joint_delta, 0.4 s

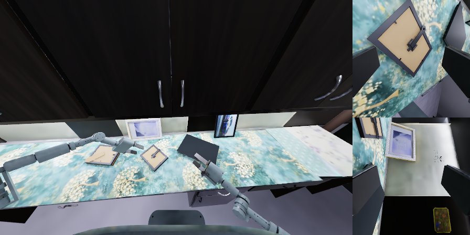R joints 112 -56 -140 -97 -146 12 85, 460 -133 199, 71 70 0, 0 0 100, 88. L joints -136 -43 153 -88 -91 43 -26, 575 313 131, 18 -64 -75, 9 -75 66, 88. Base. Camera 119 0 857, 77 0 -64, 0 -100 0

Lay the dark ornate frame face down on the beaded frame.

L470474513510533533500500 B500500499
